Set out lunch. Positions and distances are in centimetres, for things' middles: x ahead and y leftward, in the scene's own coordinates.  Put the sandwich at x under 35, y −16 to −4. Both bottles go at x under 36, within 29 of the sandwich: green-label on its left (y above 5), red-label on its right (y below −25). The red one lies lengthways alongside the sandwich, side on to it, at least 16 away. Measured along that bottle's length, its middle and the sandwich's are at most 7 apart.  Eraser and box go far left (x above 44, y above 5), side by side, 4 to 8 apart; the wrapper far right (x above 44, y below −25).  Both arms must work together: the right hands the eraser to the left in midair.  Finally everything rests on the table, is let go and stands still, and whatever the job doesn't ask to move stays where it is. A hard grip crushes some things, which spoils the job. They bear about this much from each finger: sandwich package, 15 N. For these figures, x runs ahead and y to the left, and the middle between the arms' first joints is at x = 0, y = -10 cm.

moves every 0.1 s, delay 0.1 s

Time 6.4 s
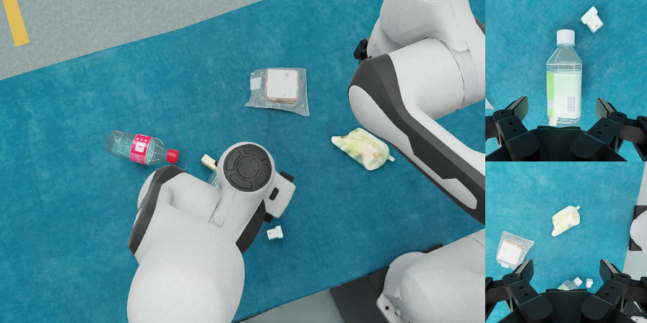C573 R552727344501600496538496408085e597640238 L493775320494598518450512414085e475633234

L500531504500496510500
L499537507500496507500
L498539509498496504500
L496534509498497502500
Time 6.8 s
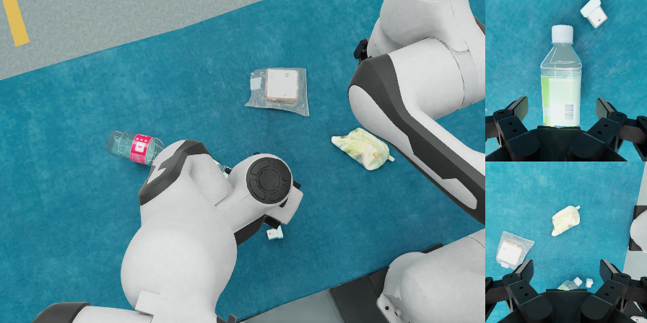C573 R552727344501600496538496408085e597640238 L493782320485597520450510414085e473635242

L495527509497498501500
L493517507498498502500
L493510505499498502500
L493504504499499503460
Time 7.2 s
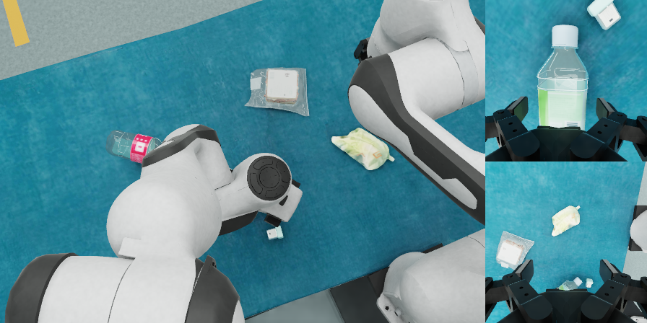C573 R552727344501600496538496408085e597640238 L494789321486597518451509413085e469638254

L493501503500499503460
L492500502500500503460
L492501501499500503460
L494501501499500503460
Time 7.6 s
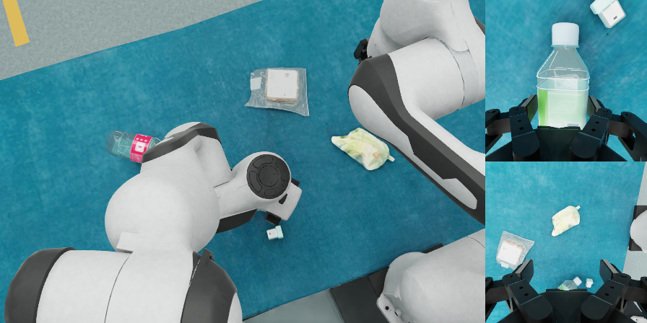C573 R552727344501600496538496408085e597640238 L493790322486597518452509413059e468639255

L496500500499500503460
L498500499499500502460
L499501499499500501460
L499501498
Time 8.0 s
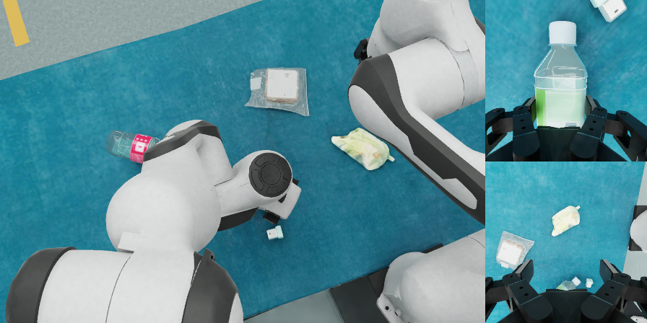C573 R552727344501600496538496408085e597640238 L492790322483597518452508413055e469639255

L499501498
L499501498
L499501498
L499495498
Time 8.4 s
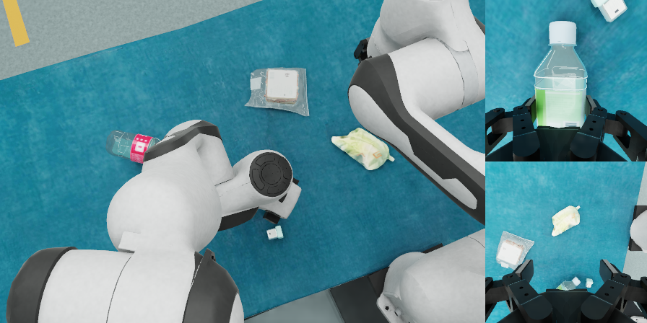C573 R552727344501600496538496408085e597640238 L492790322483597518452508413055e469639255

L499490498
L499473498
L500457499
L500442498503502501490
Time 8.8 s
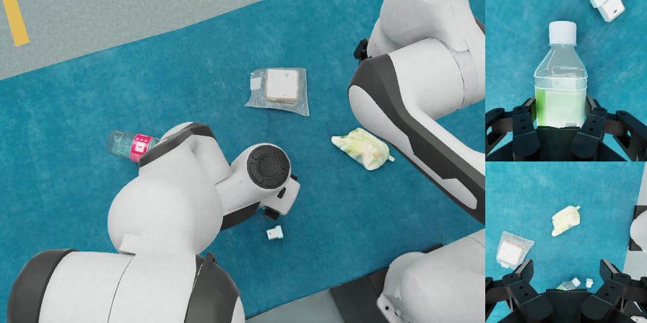C573 R552727344501600496538496408085e597640238 L492788322484598514453505412055e470638252

L497434497505502502490
L494443495505502503490
L494454494505502503490
L496471494505502503490
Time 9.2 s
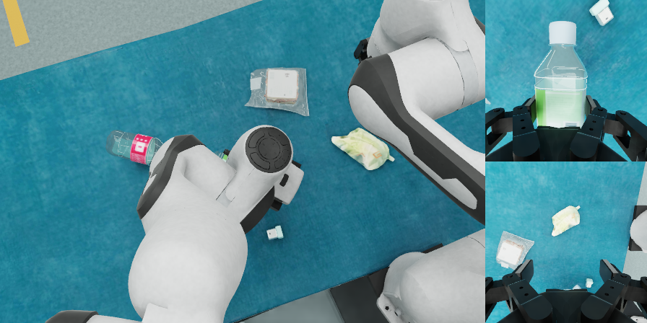C573 R552727344501600496538496408085e597640238 L493774323485598514453505412055e475633237

L496484495504501502490
L496492496503501501490
L497495497
L498495498
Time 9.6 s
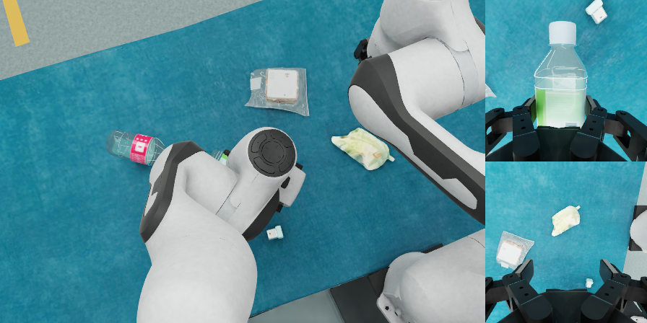C573 R552727344501600496538496408085e597640238 L492770322484597516452506412055e477633230

L498494499
L498494500
L499495500
L500497500
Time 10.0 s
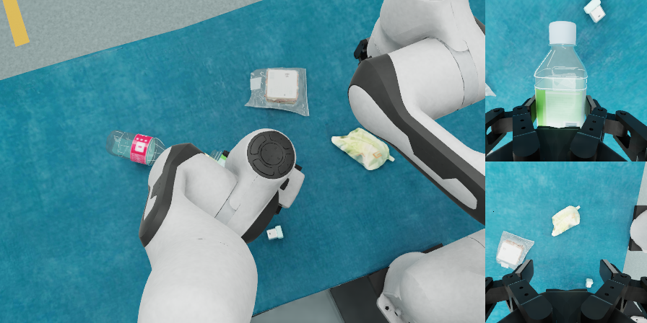C573 R552727344501600496538496408085e597640238 L491769322483597516452507412055e477632228

hold
L502501500
L503501500
L503502500
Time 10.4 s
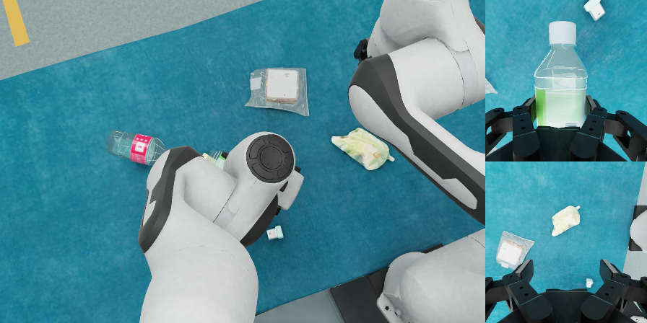C573 R552727344501600496538496408085e597640238 L491768322483597518452508413054e477632226

L502501501
L501501501
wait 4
L496501499499502500490
L492501497499503499490
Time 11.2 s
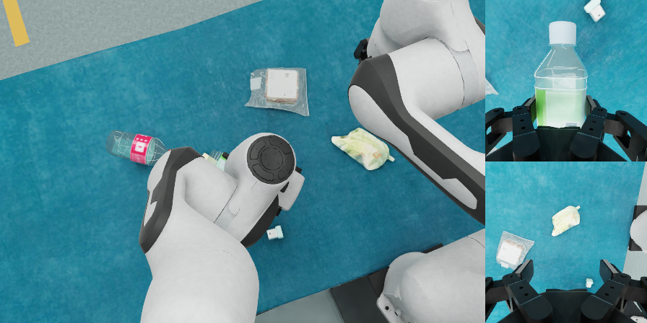C573 R552727344501600496538496408085e597640238 L492768322483597518451508413054e477632226

L480502491497508498490
L469501486497511497490
L460500482496514497490
L457498479497515497490
